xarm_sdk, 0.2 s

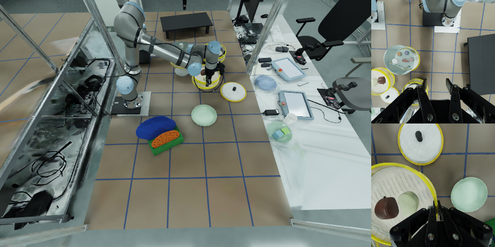R 592 -317 165, -1 0 -100, 0 -100 0, 8. L 427 253 438, -1 0 -100, -5 100 0, 57. Camera 424 -1125 998, 0 49 -87, 100 -1 -1
right.set_servo_cartesian([592.3, -316.8, 164.7, 180.0, 0.6, 0.1])
right.set_gripper_position(81)
left.set_servo_cartesian([427.3, 252.9, 438.2, 179.9, -0.5, -177.0])
left.set_gripper_position(555)

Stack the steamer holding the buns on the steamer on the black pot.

right.set_servo_cartesian([592.0, -316.8, 240.3, 180.0, 0.3, 0.2])
right.set_gripper_position(0)
left.set_servo_cartesian([427.4, 252.9, 438.2, 179.9, -0.6, -177.0])
left.set_gripper_position(552)
